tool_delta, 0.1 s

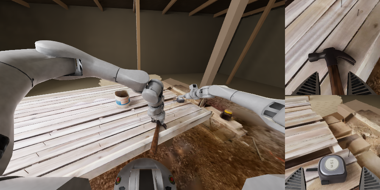R 462 448 768, 2 59 81, 100 0 -3, 106. L 112 448 418, 20 91 36, 87 0 -49, 55. Base. Camera 663, 0 48 88, 100 0 0

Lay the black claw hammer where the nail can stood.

R500500500500500500502 L501503499500501500501 B500500500
